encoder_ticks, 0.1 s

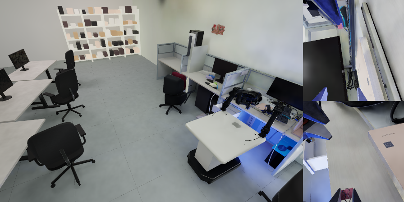R joints 20 107 60 7 -50 -32, 388 -43 421, 23 88 -41, 96 -26 -3, 15. L joints -19 106 31 69 32 101, 376 80 427, 62 -77 -12, 0 15 -99, 36. Camera -1858 -800 1719, 38 74 -55, 89 -45 0
2271,3263,2730,2132,1482,1688,15,1830,3253,2396,2835,2411,3195,36

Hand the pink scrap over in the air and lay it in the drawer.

2289,3292,2770,2120,1459,1675,0,1800,3277,2425,2842,2378,3187,35
